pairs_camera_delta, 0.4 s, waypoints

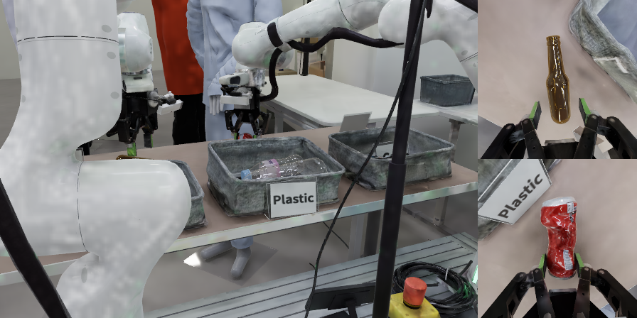R 21 -48 1259, -6 98 19, -94 -12 33, 52. L -262 -23 1120, 0 94 34, -39 32 -87, 72. Camera 438, 0 -94 -34

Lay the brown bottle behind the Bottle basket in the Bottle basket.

R: position x=+37 y=-102 z=-37 rotation rx=+2.1 ry=+5.2 rz=+1.7 grip=-40 | L: position x=+0 y=+36 z=+15 rotation rx=+0.1 ry=+0.0 rz=+0.1 grip=+1
